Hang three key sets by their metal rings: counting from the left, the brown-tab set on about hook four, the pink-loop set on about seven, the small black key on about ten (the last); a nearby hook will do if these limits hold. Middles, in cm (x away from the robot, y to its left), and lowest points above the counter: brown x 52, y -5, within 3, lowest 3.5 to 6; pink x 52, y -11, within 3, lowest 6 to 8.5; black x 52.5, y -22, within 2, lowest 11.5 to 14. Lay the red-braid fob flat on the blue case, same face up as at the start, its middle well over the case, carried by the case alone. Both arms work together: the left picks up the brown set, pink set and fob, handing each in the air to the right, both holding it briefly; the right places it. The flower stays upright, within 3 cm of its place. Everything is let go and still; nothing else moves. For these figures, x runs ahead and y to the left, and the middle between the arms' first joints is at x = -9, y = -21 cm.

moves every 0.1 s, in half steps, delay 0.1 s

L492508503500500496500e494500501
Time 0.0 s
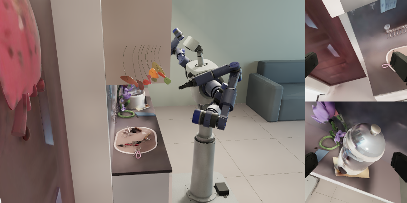C520 R498607809421560488460465585082e546602893 L534595573408537490502530595082e570615515

L469530505498496484500e481500506
L442562516496496467500e460502516
L424596528493496455500e441512524
L419630537488496448500e428524534
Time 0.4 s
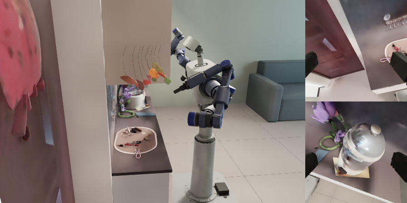C520 R498607809421560488460465585082e546602893 L525604576415551489506531595082e563616518

L428658546484498444500e419538543
L448678553482500444500e418554549
L470684557482504448500e423566556
L494674556481506454500e433572557
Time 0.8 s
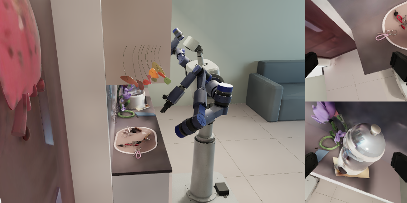C520 R498607809421560488460465585082e546602893 L512638587441579481519536591082e547624527

L513650550482508462500e448568553
L518614538487508470500e465558542
L514568522492504483500e483538526
L506526505497502494500e495514510
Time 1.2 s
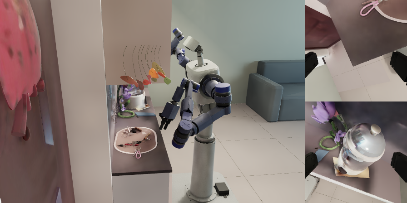C520 R498607809421560488460465585082e546602893 L514666598461589475533538586082e537636537

L500504496
L499500494
L498500496
L498500496
L499498494
L499498494
L498500496
L499500494
L499498494
L499498494
L498500496
L498500496
L499498494
L499498494
L499500494
L499500494
L499498494
L498500496
L498500496
L499498494
L499498494
L499500494
L499500494
L498500496
L498498496
L494502503500496500500e493500505
L473512523506488497500e484508518
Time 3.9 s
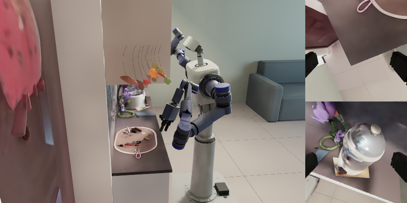C520 R498607809421560488460465585082e546602893 L514668598462589475534538586082e536639539

L450528553517478494500e470518535
L431544577523470490500e460528552
L417558594523462488500e455534565
L410572603523458488500e453538579
